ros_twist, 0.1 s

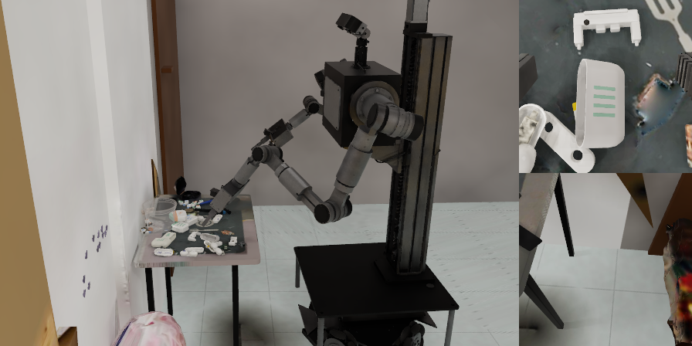R 310 -411 151, 79 -3 -62, 0 -100 4, 92. L 513 83 82, 53 -26 -81, -44 -90 0, 65. Camera 519 1773 860, -10 -93 -34, -99 10 0

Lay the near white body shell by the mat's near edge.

right_twist: {linear: {x: 0.000, y: 0.000, z: 0.000}, angular: {x: 0.00, y: 0.00, z: 0.00}}
right_gripper: {position: 0.092}
left_twist: {linear: {x: -0.002, y: -0.028, z: -0.049}, angular: {x: -0.02, y: 0.01, z: -0.02}}
left_gripper: {position: 0.065}
